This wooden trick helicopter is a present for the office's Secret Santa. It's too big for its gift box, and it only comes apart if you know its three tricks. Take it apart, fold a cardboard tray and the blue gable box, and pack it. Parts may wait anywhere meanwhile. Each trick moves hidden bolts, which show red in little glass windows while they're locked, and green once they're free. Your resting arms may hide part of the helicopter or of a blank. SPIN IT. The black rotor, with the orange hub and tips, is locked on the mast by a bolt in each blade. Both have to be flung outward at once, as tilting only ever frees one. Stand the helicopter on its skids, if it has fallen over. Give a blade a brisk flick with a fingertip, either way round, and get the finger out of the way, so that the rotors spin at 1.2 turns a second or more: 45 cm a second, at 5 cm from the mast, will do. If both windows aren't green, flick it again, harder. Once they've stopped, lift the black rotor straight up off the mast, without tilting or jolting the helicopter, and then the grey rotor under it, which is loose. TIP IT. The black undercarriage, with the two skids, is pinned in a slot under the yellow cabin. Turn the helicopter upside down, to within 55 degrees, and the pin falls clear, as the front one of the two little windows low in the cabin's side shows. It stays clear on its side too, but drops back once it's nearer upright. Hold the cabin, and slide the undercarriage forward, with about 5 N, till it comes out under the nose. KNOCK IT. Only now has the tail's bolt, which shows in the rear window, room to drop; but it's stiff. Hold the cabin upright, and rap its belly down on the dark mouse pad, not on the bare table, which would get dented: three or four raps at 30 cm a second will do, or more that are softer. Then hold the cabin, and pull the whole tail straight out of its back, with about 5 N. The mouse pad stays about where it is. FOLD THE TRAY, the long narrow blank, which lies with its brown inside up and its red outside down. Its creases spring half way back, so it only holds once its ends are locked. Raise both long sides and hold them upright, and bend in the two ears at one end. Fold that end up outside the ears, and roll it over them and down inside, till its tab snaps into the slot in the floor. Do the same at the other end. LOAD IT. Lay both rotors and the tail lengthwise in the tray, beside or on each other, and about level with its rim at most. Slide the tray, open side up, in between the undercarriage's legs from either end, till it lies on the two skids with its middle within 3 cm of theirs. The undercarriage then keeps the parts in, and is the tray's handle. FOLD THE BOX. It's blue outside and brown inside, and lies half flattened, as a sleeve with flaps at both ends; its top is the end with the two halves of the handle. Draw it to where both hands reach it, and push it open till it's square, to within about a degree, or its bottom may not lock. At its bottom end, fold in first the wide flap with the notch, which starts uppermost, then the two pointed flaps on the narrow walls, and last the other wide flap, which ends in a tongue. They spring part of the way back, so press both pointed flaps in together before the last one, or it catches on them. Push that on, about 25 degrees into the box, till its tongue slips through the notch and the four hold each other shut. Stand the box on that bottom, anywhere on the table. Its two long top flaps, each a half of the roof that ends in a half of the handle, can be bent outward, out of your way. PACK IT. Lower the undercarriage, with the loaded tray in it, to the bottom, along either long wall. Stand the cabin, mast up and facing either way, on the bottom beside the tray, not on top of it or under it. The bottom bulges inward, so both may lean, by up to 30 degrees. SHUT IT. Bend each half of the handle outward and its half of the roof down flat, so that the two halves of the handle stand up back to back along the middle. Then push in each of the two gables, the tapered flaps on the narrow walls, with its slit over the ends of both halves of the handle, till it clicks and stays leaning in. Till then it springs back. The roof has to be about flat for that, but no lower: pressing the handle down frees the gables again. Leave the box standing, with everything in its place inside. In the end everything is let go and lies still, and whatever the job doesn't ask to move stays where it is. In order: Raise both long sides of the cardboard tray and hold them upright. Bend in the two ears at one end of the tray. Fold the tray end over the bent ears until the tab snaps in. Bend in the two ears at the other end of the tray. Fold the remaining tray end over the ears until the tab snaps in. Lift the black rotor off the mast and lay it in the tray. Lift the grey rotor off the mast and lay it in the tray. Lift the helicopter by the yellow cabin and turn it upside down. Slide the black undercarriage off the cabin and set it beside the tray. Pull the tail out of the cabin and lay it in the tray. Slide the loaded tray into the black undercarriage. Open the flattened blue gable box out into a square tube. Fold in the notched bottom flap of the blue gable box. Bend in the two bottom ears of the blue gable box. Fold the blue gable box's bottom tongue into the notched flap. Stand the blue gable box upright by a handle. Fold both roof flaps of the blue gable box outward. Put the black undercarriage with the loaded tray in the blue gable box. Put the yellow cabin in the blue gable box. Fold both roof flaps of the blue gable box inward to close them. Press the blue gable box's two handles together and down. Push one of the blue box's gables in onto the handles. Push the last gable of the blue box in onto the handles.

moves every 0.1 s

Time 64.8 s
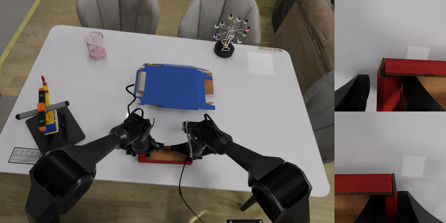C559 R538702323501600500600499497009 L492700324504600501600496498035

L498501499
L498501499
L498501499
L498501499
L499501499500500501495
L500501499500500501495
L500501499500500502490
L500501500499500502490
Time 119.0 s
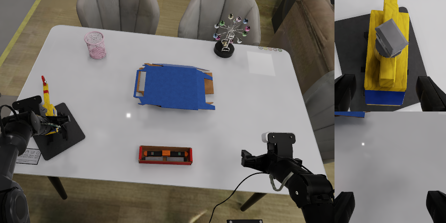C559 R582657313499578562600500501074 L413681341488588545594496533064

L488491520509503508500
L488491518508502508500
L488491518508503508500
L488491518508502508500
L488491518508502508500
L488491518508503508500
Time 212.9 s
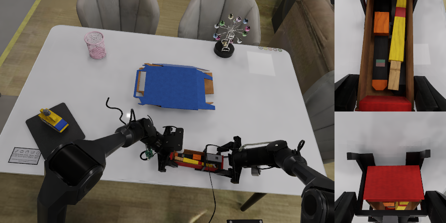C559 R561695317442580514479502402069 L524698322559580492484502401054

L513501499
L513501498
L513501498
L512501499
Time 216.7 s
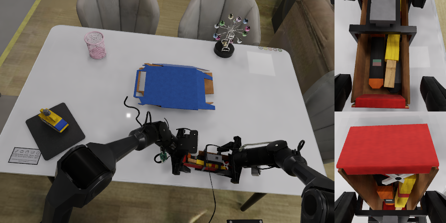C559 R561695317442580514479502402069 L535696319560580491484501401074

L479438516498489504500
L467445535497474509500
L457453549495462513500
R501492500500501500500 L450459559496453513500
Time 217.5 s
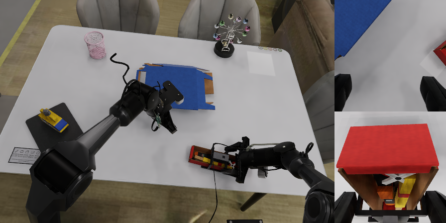C559 R569694318446582520468502405069 L510669348533591526561500421074

R539487508502515503500 L444485568513449498500
R540488507502515503500 L444494568516450495500
R540488507502515503500 L445498569520452493500
R540488508502515502500 L451500563521459492500
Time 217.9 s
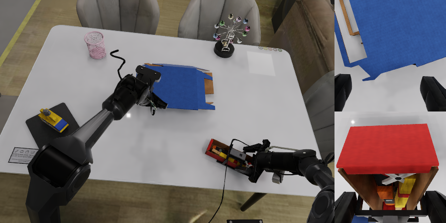C559 R584694319452582531448502415069 L494669366514586548594503466074

R540488510502515502500 L456502555521465492500
R541489511502515502500 L468498543518476493500
R542489512502515502500 L477494534516484495500
R533492510503512502500 L488490524512493498500
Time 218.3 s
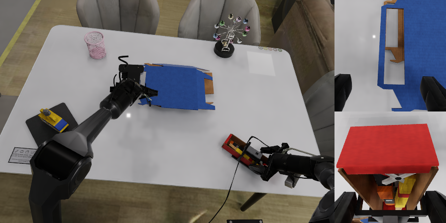C559 R599694320459582540432501427069 L485673376504580560600499496074

R524495510503508502500 L494488518510498500500
R511499508503503501500 L497488514509501501500
R504502509504501501500 L498488513509503502500
R501500508503499500500 L498488513508503502500
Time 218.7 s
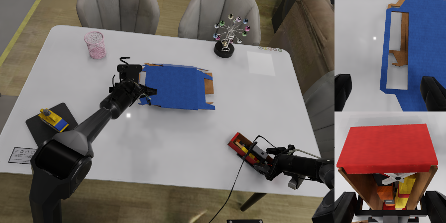C559 R603695321461581543428502431069 L484674377503579561600498499074

R501499506 L498487512508503502500
R500499504 L498486512508503502500
R500499504 L499486512508503502500
R500499504 L498486512508503502500
R500499504 L498486512508503502500
R500499504 L498486512508503502500
R500499504 L499486512508503502500
R500499504 L499486512508503502500
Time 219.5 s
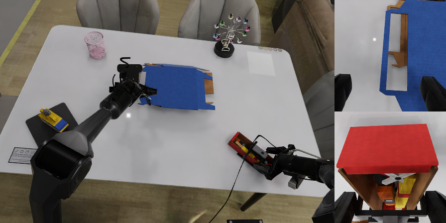C559 R603695321461581544428502431069 L484673377503578562600498498074

R500499504 L498488511507502502500
R500499504 L498489509506502502500
R500499504 L498489509506502502500
R500499504 L499489509505502501500
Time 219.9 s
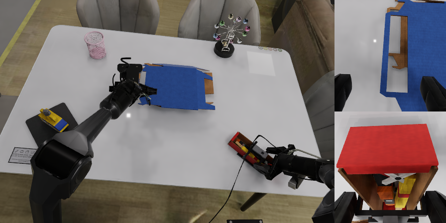C559 R603695321461581544428502431069 L484673378503578563600498497074

R500499504 L499489509505502501500
R500499504 L499489508506502501500
R500499504 L499489508506501501500
R500499504 L499489508505501501500
R500499504 L499490508505502501500
R500499504 L499490508505502501500
R500499504 L499490508505502501500
R500499504 L499490508505502501500
R500499504 L499490508505502501500
R500499504 L499490508505502501500
R500499504 L500490508505502501500
R500499504 L500490508505502501500
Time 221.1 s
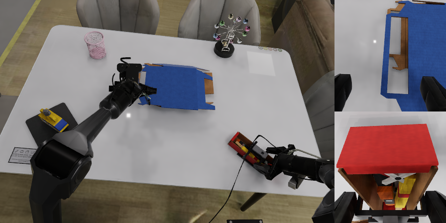C559 R603695321461581544428502431069 L484673378503578563600498497074

R500499504 L500490507505501501500
R500499504 L500491507504501501500
R500499504 L500491506504501501500
R500499504 L500491506504502501500
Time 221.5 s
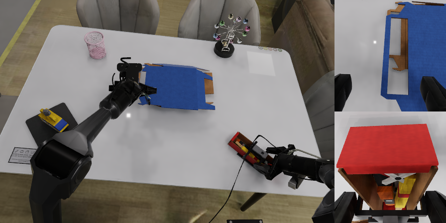C559 R603695321461581544428502431069 L484673378503577563600499497074

R500499504 L500491506504502501500
R500499504 L500492506504501501500
R500499504501499501519 L500492506504501501494
R500499504501499501519 L500492506504501501494
R499497504502499501512 L500491506504501501488
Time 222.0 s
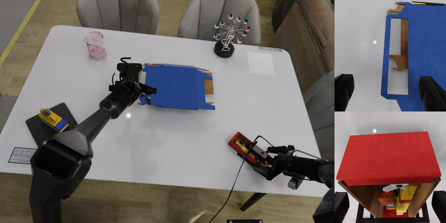C559 R604697321461582543427501432086 L484673378503577563600499497069

R498493505503498500500 L500491506504501501488
R497493505503498501500 L499492506504501501488
R496493504503498501500 L499492506504501501488
R496492504503498501500 L500492506504501501488
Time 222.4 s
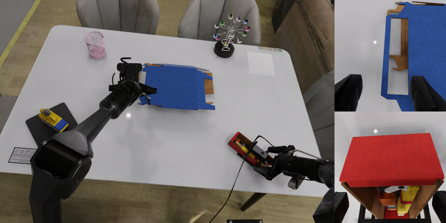C559 R604697321462582543427502432087 L484673378503577564600499497048

R496492504502498501500 L500492506504501501488
R496493504502498501500 L500492506504501501488
R496493504502498501500 L500492506504501501488
R496492504502498501500 L500492506504501501488
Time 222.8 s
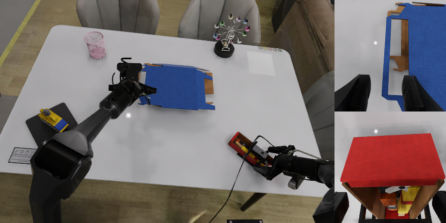C559 R604697321462582543427502432087 L484673379502577564600499497030

R495492504502498501500 L500492505503501500489
R495492504502498501500 L500493505503501500493
R495492504502498501500 L501493505503501500500
R495492504502497501500 L501493504503501500500
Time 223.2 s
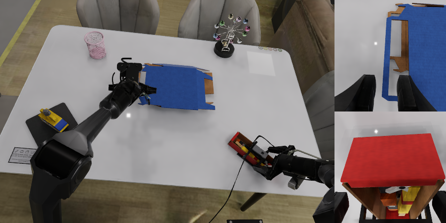C559 R604697321462582543426502432087 L484672379502577564600500497022

R495492504502497501500 L501493504503501500500
R495492504503497501500 L501493504503501500500
R495492504502497501500 L501494504
R495492504502497501500 L501493504
R502480497502497501500 L501494504
R508467491502497501500 L500495503
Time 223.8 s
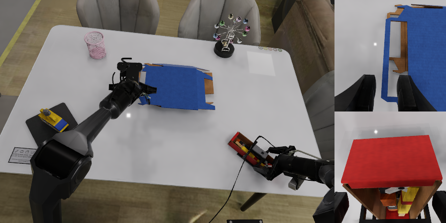C559 R605696320462582543426501433087 L484672379503576565600499496022

R511451489503497501500 L500501511
R510441490504497500500 L499508518
R498438505507489496500 L499513523
R486438519510482492500 L498516523
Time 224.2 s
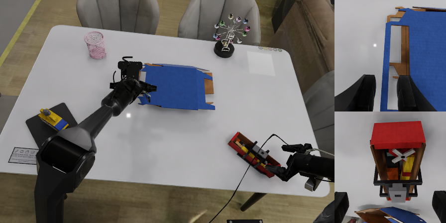C559 R609681319463581545429506430087 L484676384503576565600499497022

R470446538514470488500 L499515519
R458453551517462486500 L500512515
R446462556520456485500 L501510511
R439470556522455485500 L501509509
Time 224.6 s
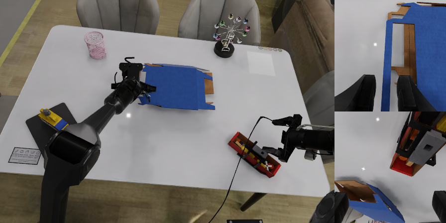C559 R601671333460581543456524413087 L484681387503576565600499497022

R430479552523455486500 L500503507
R425482550525456486500 L500498506
R429485543524462489500 L499495504
R435485536523468491500 L500494504
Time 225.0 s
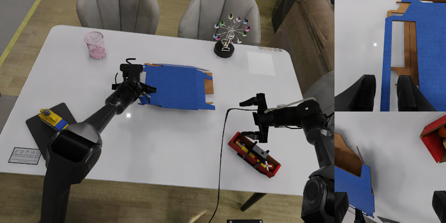C559 R577671349451580535510545411087 L484684388503576565600500496022

R450484526519477495500 L500494504
R463482520516483497500 L500494504
R477480514512490499500 L500494503
R486478511510495500500 L499494503
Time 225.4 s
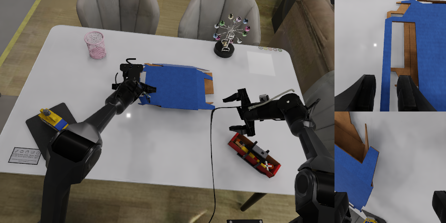C559 R568672354448579532527551418087 L484684388503576565600500496022

R491477509509498500500 L499494503
R492477508508498501500 L500495502
R492477507508498501500 L500495502
R492477507508498501500 L500495502
R492477507508498501500 L500495502
R492477507508498501500 L500495502
R492477507508498501500 L500495502
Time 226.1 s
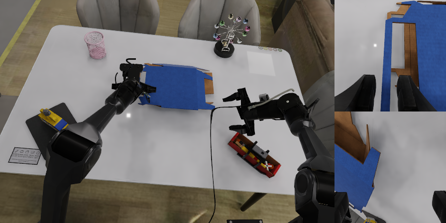C559 R568672354449579533527552419087 L484684388503576565600500496022

R492477506508498501500 L500495502
R493480505507499501500 L500496502
R495485503505499500500 L500496501
R497487503504500500500 L500497501
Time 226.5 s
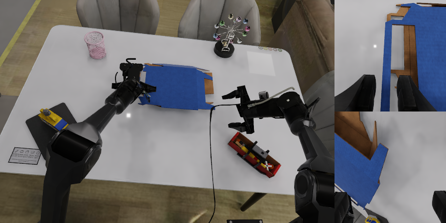C559 R567670355448578535528554421087 L484683389503575566600500496022

R498488502504500500500 L500498500
R498488502504500500500 L500498500
R498489502504500500500 L500498500
R498489502504500500500 L500498500
R498489502503500500500 L500498500
R498489501503499500500 L500498500
R498489501503500500500 L500498500
R498489501503500500500 L500498500
R498489501503500500500
R498489501503500500500
R498489501503500500500
R498489501503500500500
R498491501 L500500498
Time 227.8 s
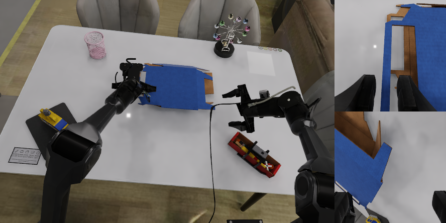C559 R567668356448577537528556422087 L484683389503575566600500496022

R498494501 L500501497
R499497500 L500501497
L500502497
L500502497
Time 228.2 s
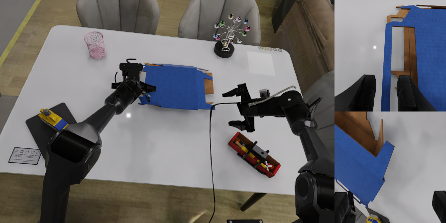C559 R566667356448577537528556422087 L484683389503575566600499496022

L500502497
L500502498
L500502499
L501501499
L500502498
L500502498
L500501499
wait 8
R500501500500500500494 L500501499500500500494
